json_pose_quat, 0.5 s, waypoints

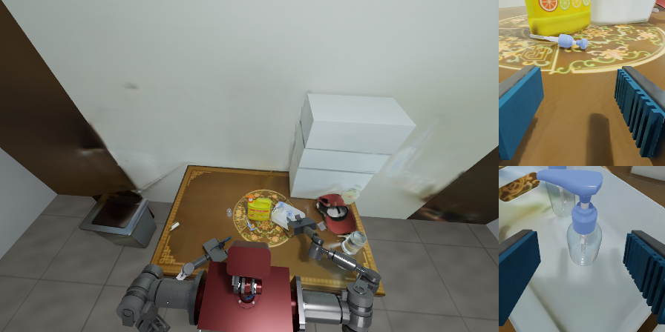R 519 -254 89, 72 26 -64, 34 -94 0, 54. L 356 121 40, 67 -71 -24, -73 -69 0, 48. Camera -114 -7 1245, 68 4 -73, 8 -100 1
{"right": {"position": [0.519, -0.254, 0.089], "rotation": [0.074, -0.893, -0.159, -0.415], "gripper": 0.054}, "left": {"position": [0.356, 0.121, 0.040], "rotation": [0.245, 0.723, -0.311, 0.567], "gripper": 0.048}}

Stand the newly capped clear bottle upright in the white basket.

{"right": {"position": [0.506, -0.259, 0.118], "rotation": [0.072, -0.891, -0.160, -0.418], "gripper": 0.053}}
